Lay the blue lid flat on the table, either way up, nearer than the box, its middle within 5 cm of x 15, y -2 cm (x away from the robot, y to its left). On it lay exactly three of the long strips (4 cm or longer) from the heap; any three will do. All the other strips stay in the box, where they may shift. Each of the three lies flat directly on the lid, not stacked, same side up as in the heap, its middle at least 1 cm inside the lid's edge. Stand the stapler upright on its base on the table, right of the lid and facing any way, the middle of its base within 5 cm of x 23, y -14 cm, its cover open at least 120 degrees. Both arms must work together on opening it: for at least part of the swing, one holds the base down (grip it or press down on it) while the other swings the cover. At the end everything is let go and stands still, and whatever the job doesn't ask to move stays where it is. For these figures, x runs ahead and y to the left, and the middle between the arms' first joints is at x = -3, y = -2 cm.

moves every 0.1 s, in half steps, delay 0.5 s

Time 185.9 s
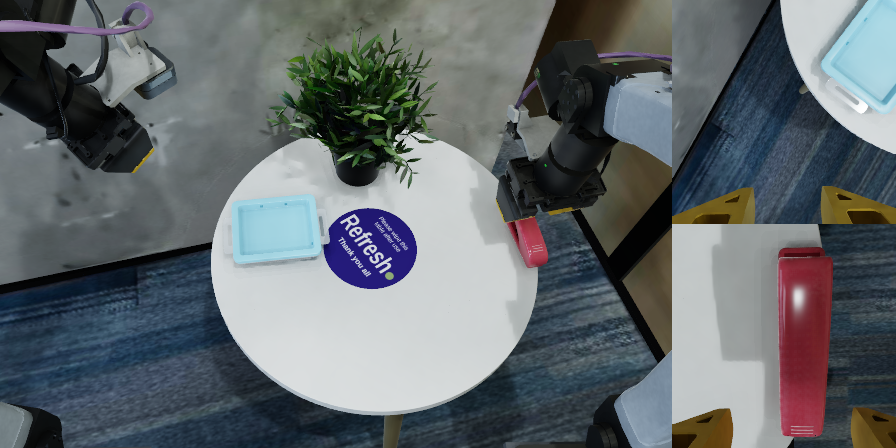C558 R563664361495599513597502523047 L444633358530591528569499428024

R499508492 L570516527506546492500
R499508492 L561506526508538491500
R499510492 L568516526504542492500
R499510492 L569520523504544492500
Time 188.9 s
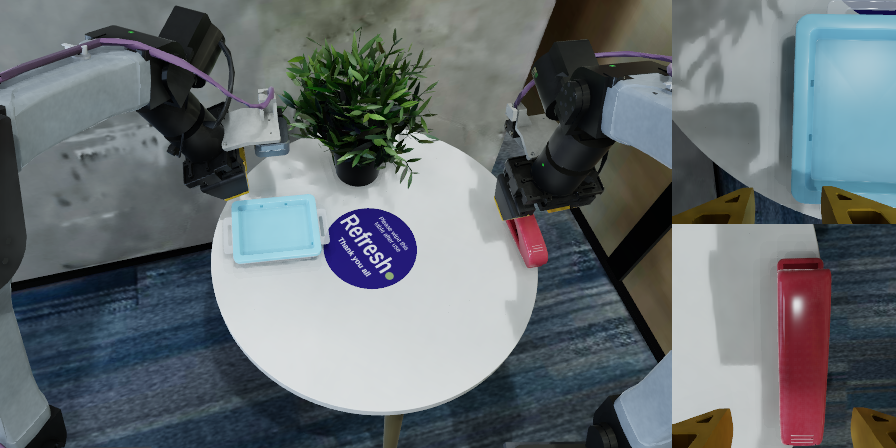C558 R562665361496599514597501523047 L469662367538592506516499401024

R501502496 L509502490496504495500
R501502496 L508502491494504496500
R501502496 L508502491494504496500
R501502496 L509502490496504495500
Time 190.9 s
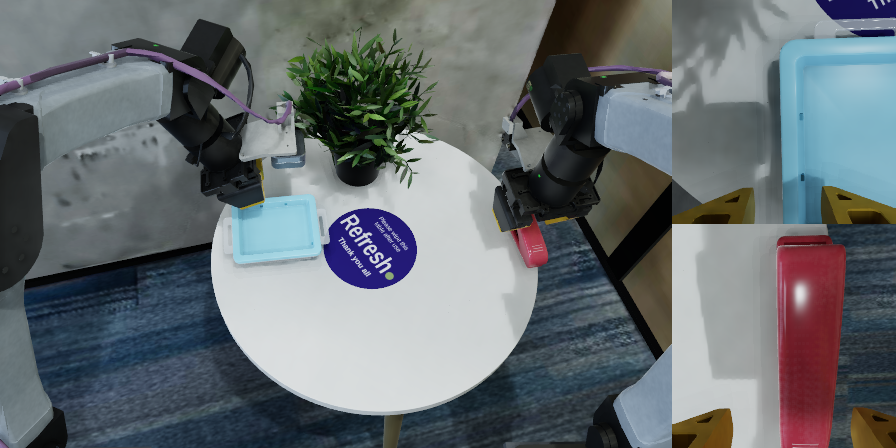C558 R563669359496599510597501523047 L474666367539592504511499401024

R507512515 L504514499495498497500
R507512515 L503516497495498497500
R509512514 L503516497494498496500
R508514512 L503516495495498497500
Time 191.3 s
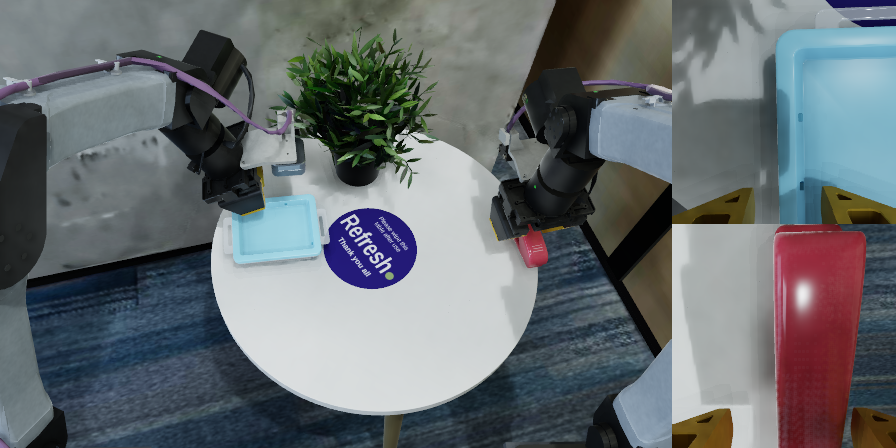C558 R563674359496599510597501523047 L474670366539592504511499401024

R508512512 L503518495495498497500
R508508512 L504514494495498497500
R507502515 L503512495495498497500
R507500515 L503510495495498497500
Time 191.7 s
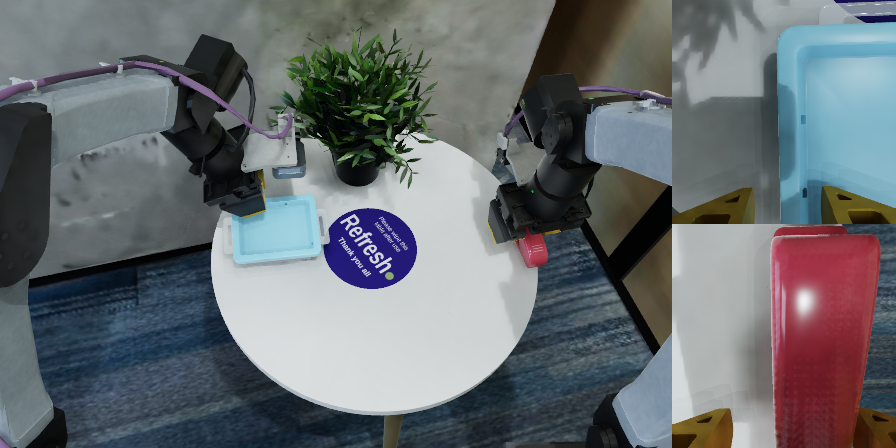C558 R563676359496599511597501523047 L474671367539592504511499401024

R506498513 L502510493493498498500
R508498512 L502510493493498498500
R508498512 L502508493493498498500
R508498512 L502508493493498498500
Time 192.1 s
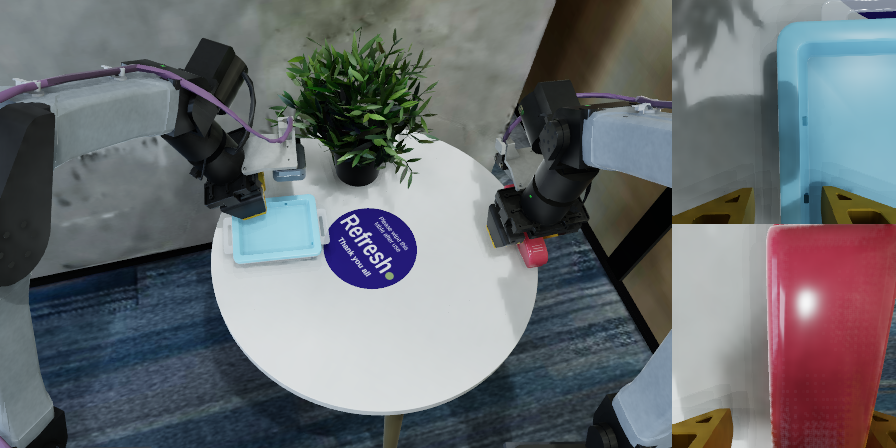C558 R563678359496599511597501523047 L474672367539592504511500401024

R508498512 L502508493495498497500
R508498512 L502508493495498497500
R506498511 L502508493493498498500
R501498508 L502506493493498498500
R497498505 L503504495495498497500
R497498503 L503504495495498497500
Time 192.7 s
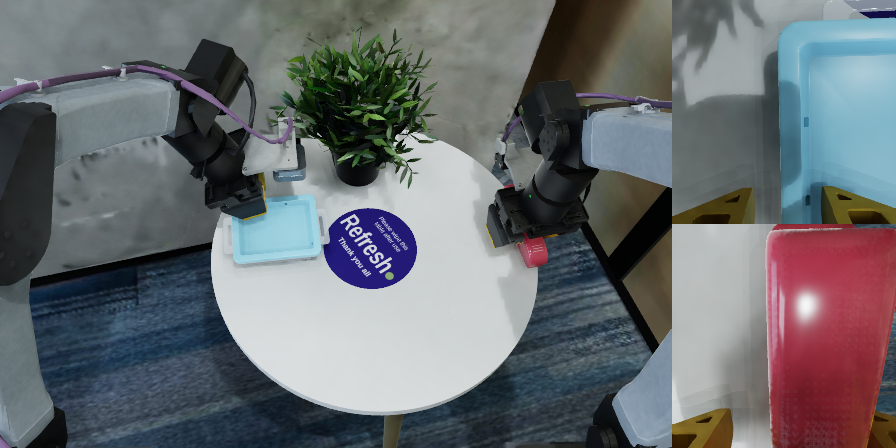C558 R563678359496599511597501524047 L474673367539592504511500401024

R499498503 L503504495495498497500
R499498503 L503504495495498497500
L503504495495498497500
L503504495495498497500
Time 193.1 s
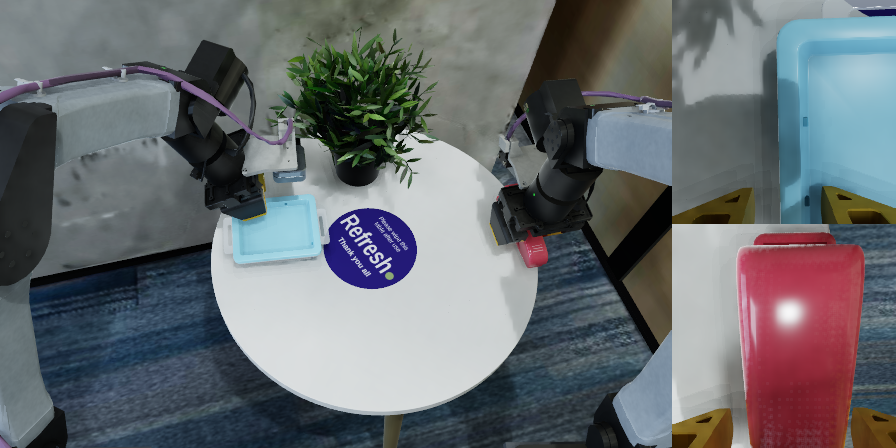C558 R564678360496599512597501524047 L474673367539592504511500401024

L503504495495498497500
L503504495
L501502496
L499502496
L499502496
L499502496
L499502496
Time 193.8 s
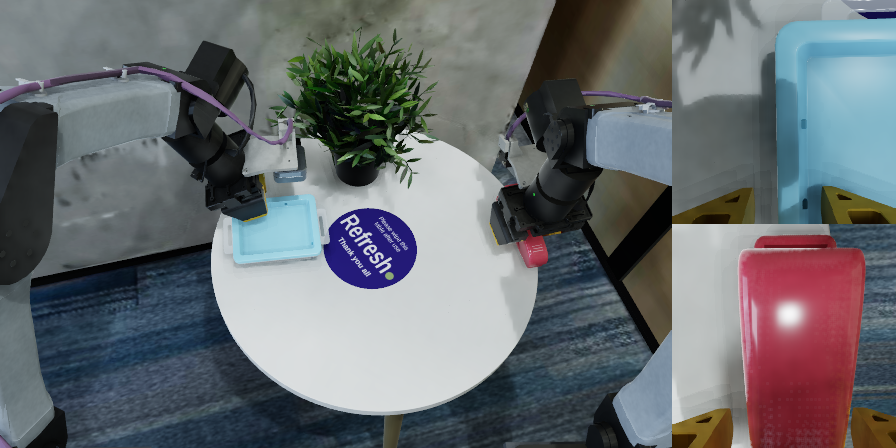C558 R564678360496599512597501524047 L474673366540592504512499401024

L499502496
L501502496
L501502496
L499502496
hold
R499500503500500500495 L499502496498500501495
R499500503500500500495 L499502496498500501495
R499500503500500500492 L499502496498500501492
R499500503500500500492 L499502496498500501492
R499500503500500500492 L499502498498500501493
R499500503500500500492 L499502498498500501494
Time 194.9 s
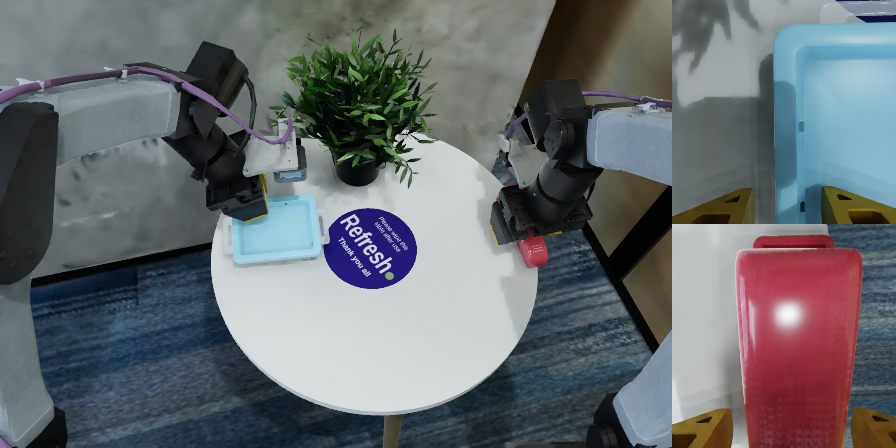C558 R564678360496599512597501524046 L475673366540591503512498401023

R499500503500500500492 L499502498498500501495
R499498503500500500492 L499502498498500501495
R499498503500500500492 L497502499498500501506
R499498503500500500492
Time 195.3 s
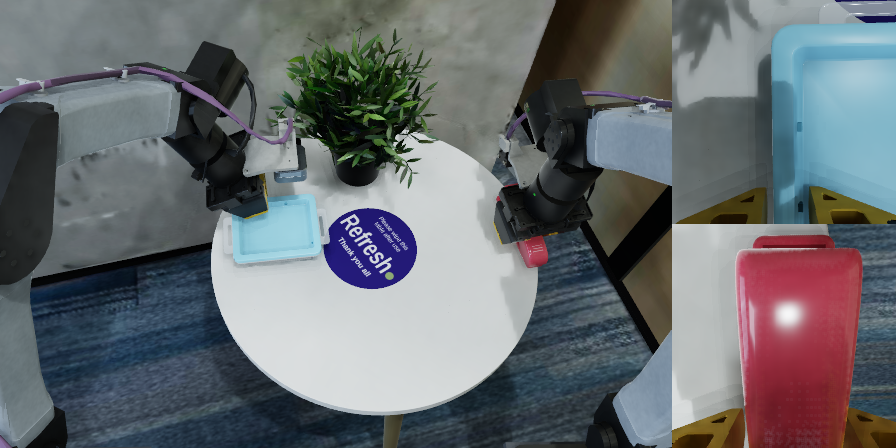C558 R564678360496599512597501524035 L475673366541591503512498401013

R499498503500500500495
R499498503500500500495
R499498503500500500506
hold
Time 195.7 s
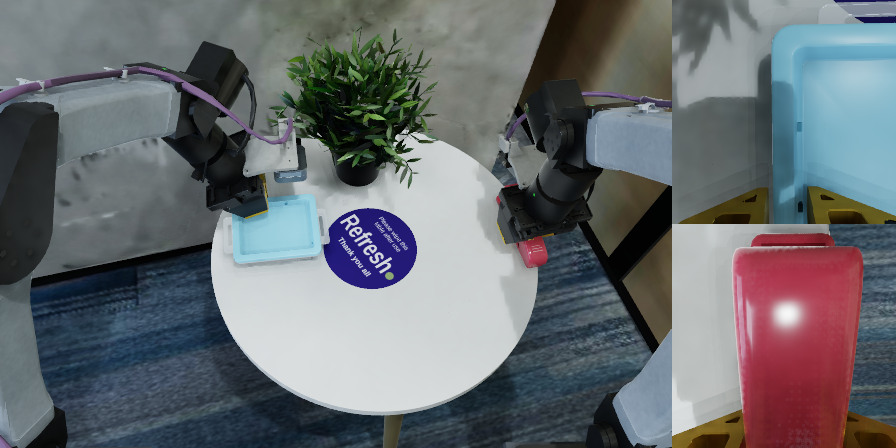C558 R564678360496599512597501524026 L475673366541591503512498401012

hold
hold
R499462509513500502500 L504466505509500497500
R498428518527500504500 L506430511518500492500
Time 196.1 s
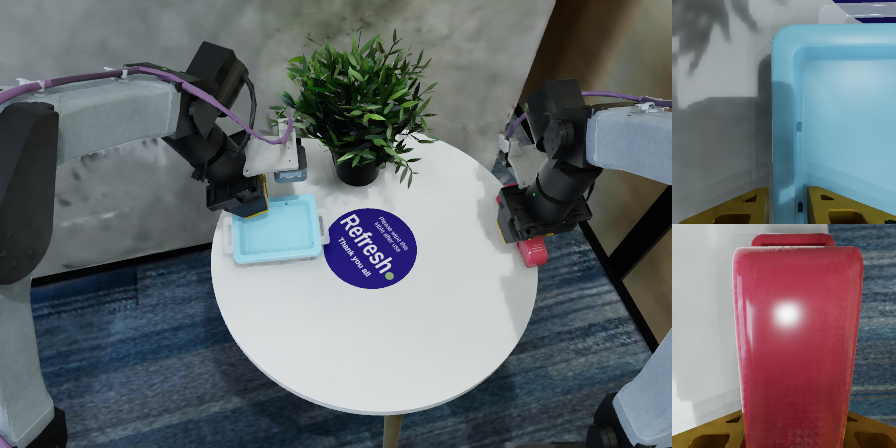C558 R564678361496599512597501524026 L475673366541591503512498401012

R497412522533500504500 L504410511524500490500
R497402522535500505500 L504388513530500488500
R498436513522500503500 L504402511526500489500
R499472504511500501500 L502430506519500494500
R500492500503500501500 L501460502509500497500
R499500498500500500500 L500472500506500498500
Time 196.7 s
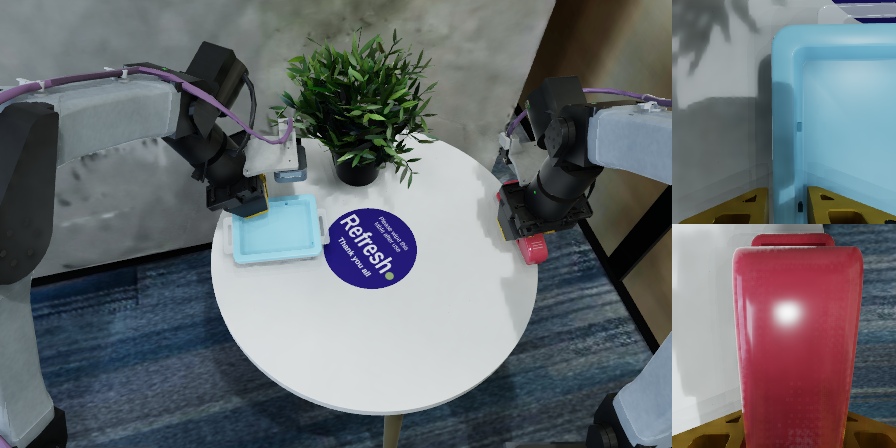C558 R564676362496599516597500524026 L475673366541591503512498401012

L498474501506500498500
L501472502508500497500
L501472502508500497500
L501472502508500497500
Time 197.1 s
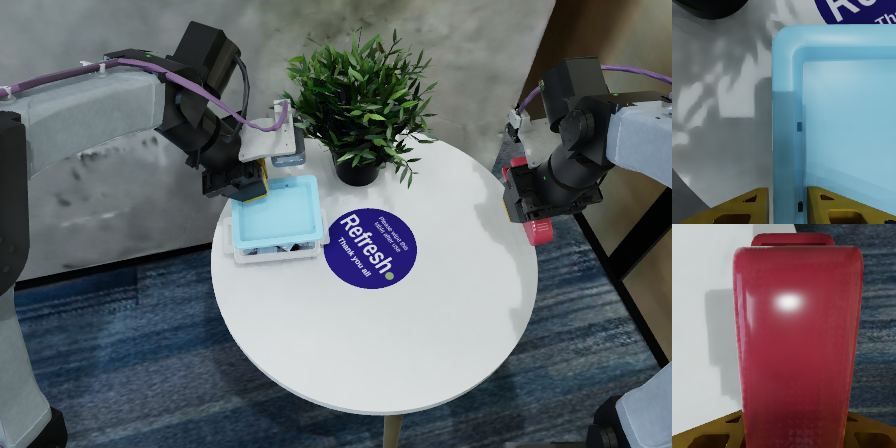C558 R564668364495597525597499524026 L475665368544589510512505401012

L501472502508500497500
L500474500506500498500
L498474501506500498500
L498474501506500498500
L500474500506500498500
L501472502508500497500
L501472502508500497500
L499472503508500497500
L500474500506500498500
L500474500506500498500
L508474478506484498500
L513474458503466497500
R473504484499484498500 L517472439504452499500
R447508469497468499500 L523456450512444498500
R452506472497470499500 L517446488520454496500
R443502469499464498500 L511452496520450496500
R439500468501460497500 L511460490518446496500
R450500470501466497500 L504464492518454496500
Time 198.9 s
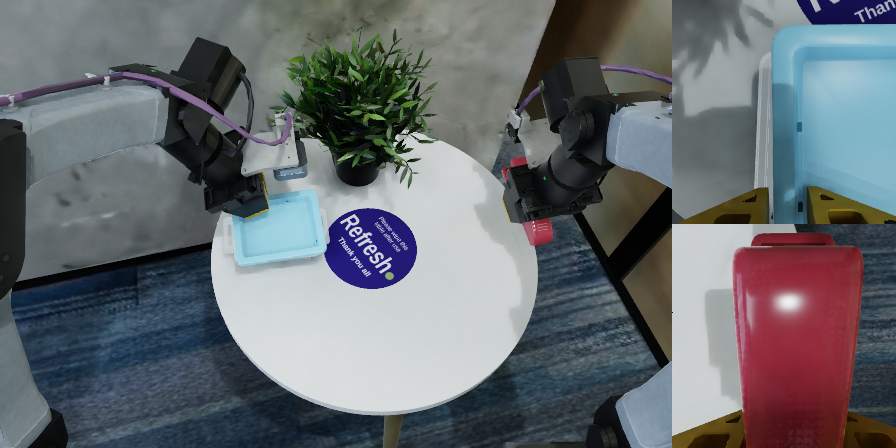C558 R563668364495597525597499524026 L476668360542591507519499402012

R445502468499462498500 L514462485519452494500
R445502468499458498500 L514460485519446494500
R447502467499450496500 L514466472519438494500
R449502467497444497500 L518466466519434494500
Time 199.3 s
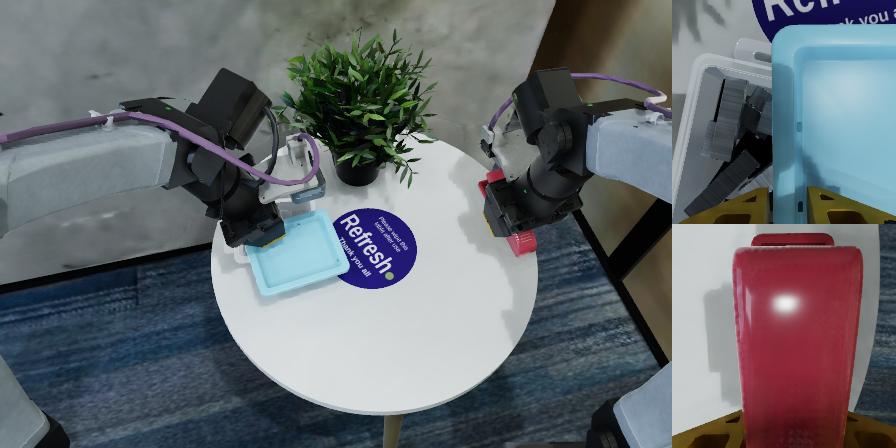C558 R556670359492597522592499538026 L480667351538592513538498408012

R463502472495444497500 L516468467519430494500
R475504477494444496500 L514468472518428492500
R476504479492442496500 L509470470516426492500
R475504481492440494500 L503472465515426493500
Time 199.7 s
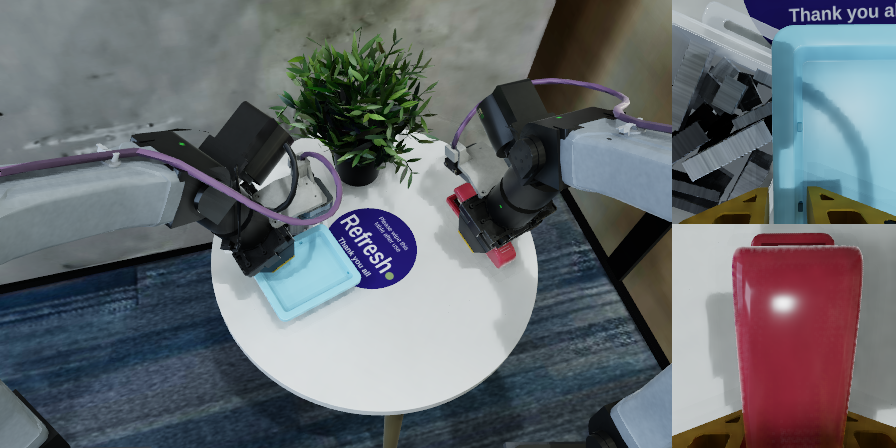C558 R546671355489598519583498556026 L483668343531593519555498417012

R473504482492438494500 L499476460513426496500
R471504484490438495500 L497480461512428498500
R473506482490438495500 L497496473512436498500
R474506479490438495500 L498510488514444497500
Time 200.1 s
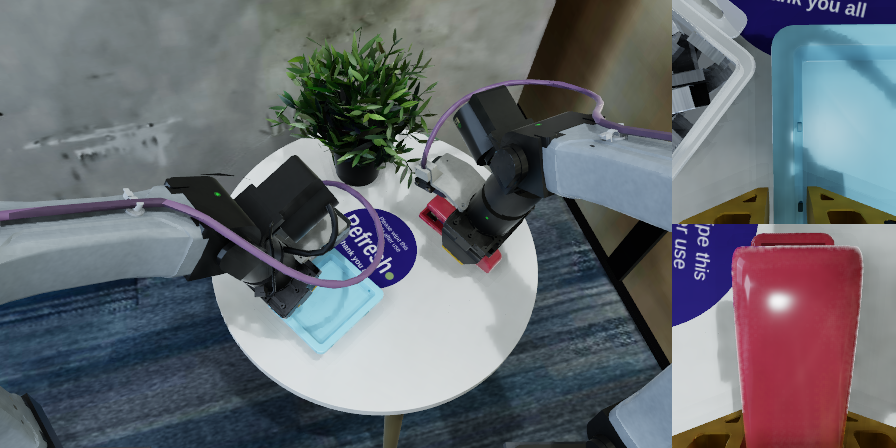C558 R540671352486598517566497575026 L488669332524593526574500433012

R478510478490444495500 L495522504516458497500
R480510479488452496500 L495522516518470496500
R483512482489462498500 L492524522518480496500
R487510486489468498500 L498518524518488496500
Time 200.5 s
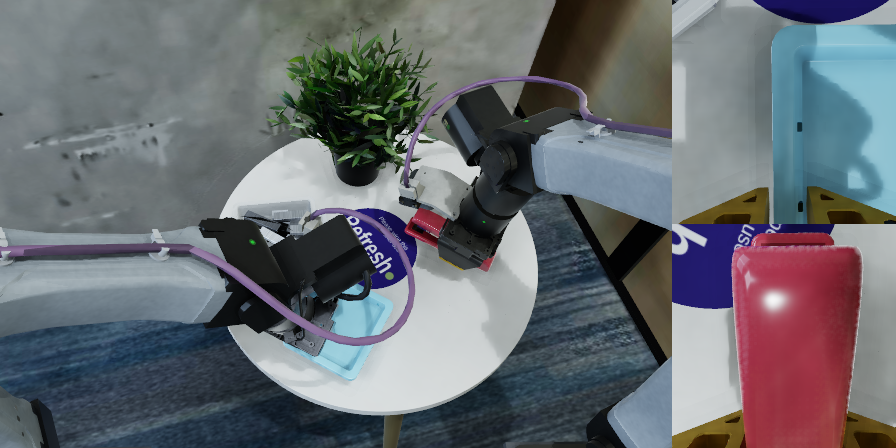C558 R537671350485598511543496590026 L491670322516594531590500456012

R489516485491476499500 L499506522518492496500
R489520487491482499500 L494502519515494501500
R491524486491486499500 L488498515514496504500
R492528488491488499500 L486496515514496504500
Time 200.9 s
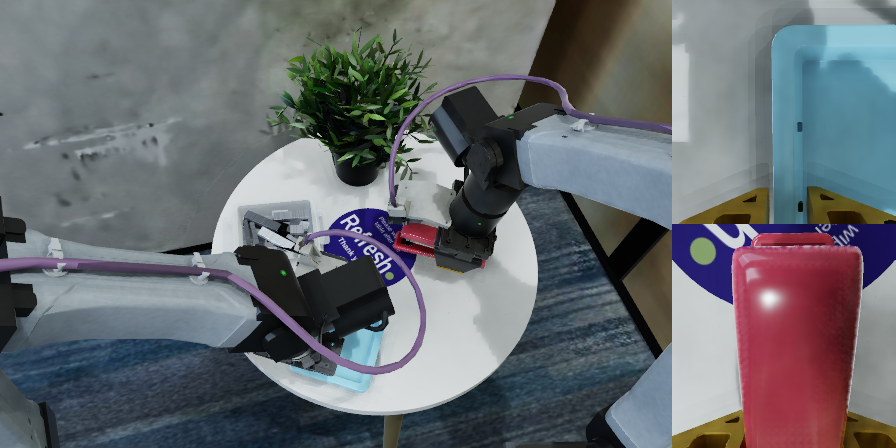C558 R535672348486599506520497598026 L491676318509594533596501473012

R490530489492488501500 L486496513512498504500
R490532489492490501500 L486496513512498504500
R490530489492490501500 L486496513512498504500
R492528488494492502500 L486496513512498504500
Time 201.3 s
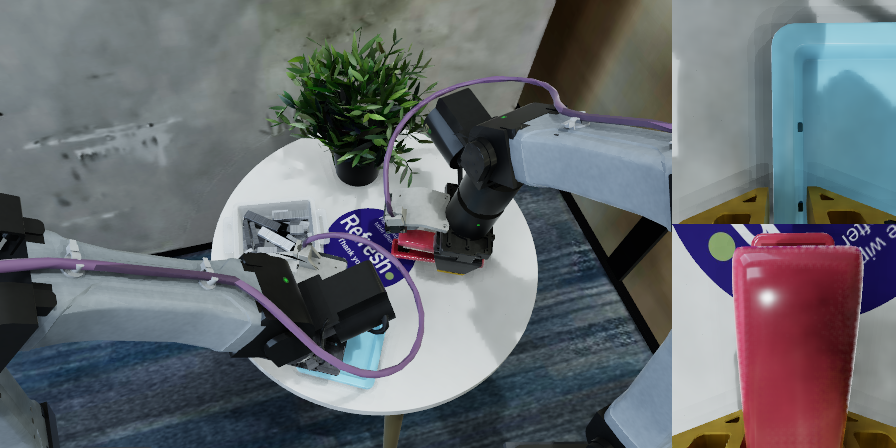C558 R534673347486599504510497599026 L493678319511593535597498476012

R493524485494494502500 L486496513512498504500
R493520485494494502500 L487496513512498504500
R492516488494494502500 L489494510509498503500
R492514488494494502500 L491494510509498503500
